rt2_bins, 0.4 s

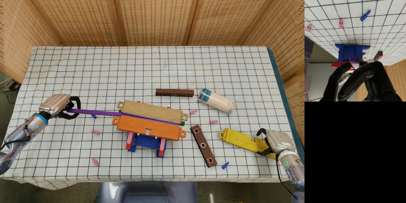R 328 -492 51, 3 51 -86, 96 -25 -12, 73, tips -27 88 124, -39 147 137, -40 85 90, -52 87 72, -66 87 59. L 439 279 155, -8 -73 -67, 100 -9 -1, 15, tips 14 98 105, 39 114 134, 33 85 81, 45 87 64, 61 89 53. Camera 204 -32 850, 37 1 -93, 1 -100 -1

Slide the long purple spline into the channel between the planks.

0 128 128 128 128 128 128 67 128 128 128 128 128 128 128 128 128 128 128 128 128 128 128 117 138 128 129 128 137 255 128 128 128 128 128 128 128 128 128 128 128 128 128 128 128
